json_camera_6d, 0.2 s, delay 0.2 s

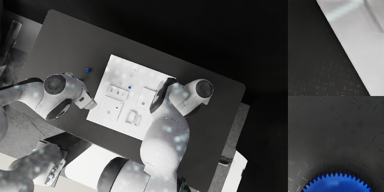R 224 -13 889, 0 5 100, 94 35 -2, 32. L -296 -23 827, 0 5 100, 64 77 -4, 60. Camera 910, 0 -5 -100
{"right": {"position": [0.224, -0.013, 0.889], "rotation": [0.348, -0.936, 0.044, 0.937, 0.348, -0.016], "gripper": 0.032}, "left": {"position": [-0.296, -0.023, 0.827], "rotation": [0.769, -0.638, 0.038, 0.639, 0.768, -0.040], "gripper": 0.060}}

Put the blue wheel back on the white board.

{"right": {"position": [0.188, -0.033, 0.843], "rotation": [0.348, -0.936, 0.046, 0.937, 0.348, -0.018], "gripper": 0.000}, "left": {"position": [-0.370, -0.010, 0.816], "rotation": [0.853, -0.521, 0.021, 0.522, 0.852, -0.047], "gripper": 0.060}}
